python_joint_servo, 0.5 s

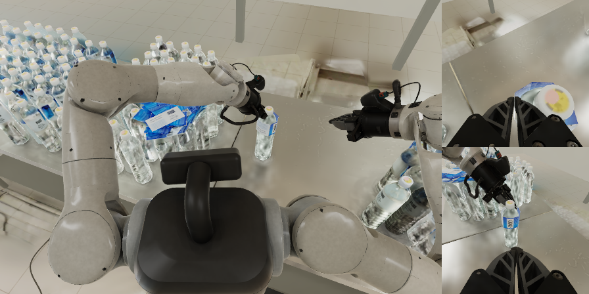R joints -139 -30 171 -118 46 49 71, 317 -342 302, 59 58 -56, 70 -72 0, 0. L joints 148 85 -147 -84 -129 28 4, 481 -177 203, 33 -56 -76, -86 -51 0, 1. Camera -188 -31 844, 63 0 -77, -4 -100 -3
right.servo_j([-2.433, -0.520, 2.989, -2.060, 0.804, 0.861, 1.245])
right.gripper.move(0.000)
left.servo_j([2.590, 1.489, -2.570, -1.465, -2.246, 0.492, 0.066])
left.gripper.move(0.001)

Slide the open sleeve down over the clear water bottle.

left.servo_j([2.637, 1.492, -2.541, -1.469, -2.215, 0.448, 0.070])
left.gripper.move(0.000)
